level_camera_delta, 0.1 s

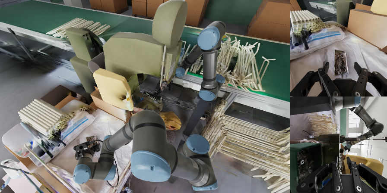R 79 819 708, -50 14 -85, -7 -99 -12, 36. L -381 892 318, -29 67 69, 92 0 39, 87. Camera 984, 0 76 65, 100 0 0

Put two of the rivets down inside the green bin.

R495499504500501501464 L500500500500500500501
